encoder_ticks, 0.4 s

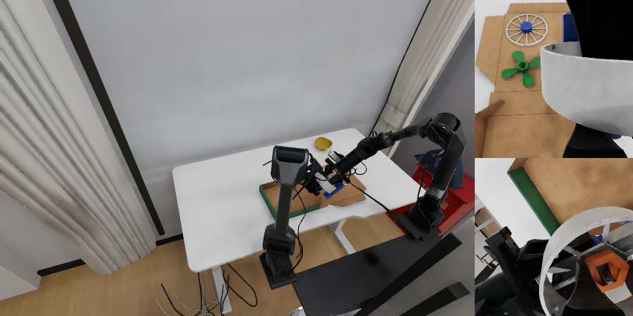R joints 23 102 -46 76 43 -7, 241 -21 162, -2 73 -69, -51 -60 -62, 36. L joints -30 106 -44 93 -38 -45, 239 10 143, 0 -75 -66, -100 -3 2, 33. Camera -323 530 961, 70 -20 -69, -28 -96 -1
2314,3207,1525,2916,2538,1971,36,1710,3249,1552,3109,1612,1531,33

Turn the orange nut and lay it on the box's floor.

2272,3155,1529,2838,2582,2021,22,1708,3249,1551,3109,1615,1527,20
